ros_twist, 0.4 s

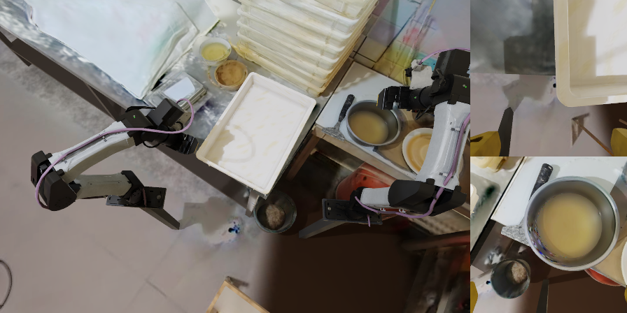R 274 -447 314, 48 -1 -88, -1 -100 1, 94. L 169 220 153, 24 -34 -91, -42 -88 21, 69. Camera -223 24 1003, 38 2 -92, 7 -100 1

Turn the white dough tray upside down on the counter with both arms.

right_twist: {linear: {x: -0.005, y: 0.009, z: -0.008}, angular: {x: 0.00, y: 0.00, z: 0.00}}
right_gripper: {position: 0.094}
left_twist: {linear: {x: 0.009, y: -0.035, z: -0.032}, angular: {x: 0.00, y: 0.00, z: 0.00}}
left_gripper: {position: 0.068}
